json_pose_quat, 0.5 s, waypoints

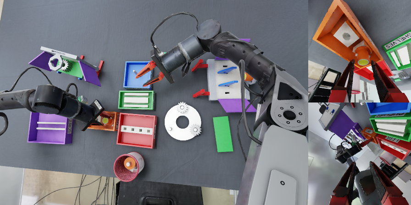R 438 -76 168, -44 87 -21, -59 -46 -66, 30. L 313 104 68, -19 -20 -96, 72 -70 1, 36. Camera 297 -210 676, 13 19 -97, 1 -98 -19
{"right": {"position": [0.438, -0.076, 0.168], "rotation": [0.501, -0.765, 0.141, 0.379], "gripper": 0.030}, "left": {"position": [0.313, 0.104, 0.068], "rotation": [0.057, 0.913, 0.385, -0.126], "gripper": 0.036}}

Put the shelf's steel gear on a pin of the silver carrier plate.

{"right": {"position": [0.439, -0.077, 0.168], "rotation": [0.498, -0.764, 0.143, 0.384], "gripper": 0.031}, "left": {"position": [0.346, 0.174, 0.117], "rotation": [0.091, 0.984, 0.127, 0.084], "gripper": 0.060}}
